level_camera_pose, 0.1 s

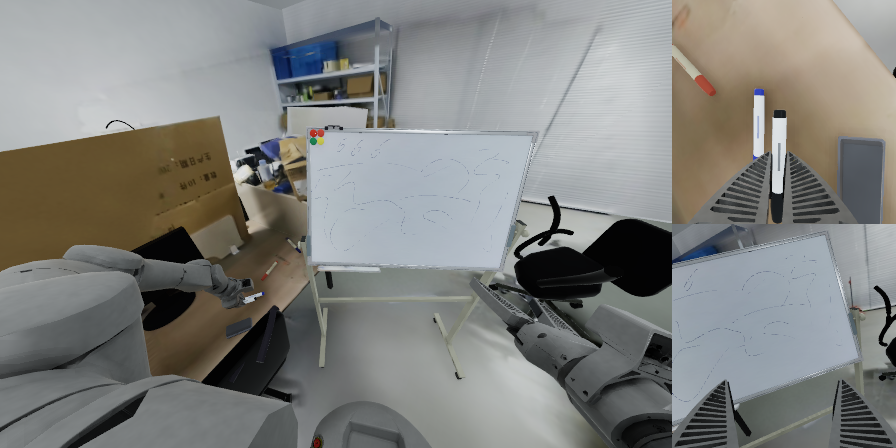R 336 395 257, 15 33 93, 92 30 -25, 119. L -503 787 532, -14 93 34, 32 36 -88, 14. Base. Head 12 36. Camera 675, -5 58 82, 100 8 0
R584599314515533593592530475119 L374697383486593534532536412014 B500500500 E500500

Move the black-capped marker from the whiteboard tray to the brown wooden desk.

R584599314515534593592530475119 L374699383486593534532537413008
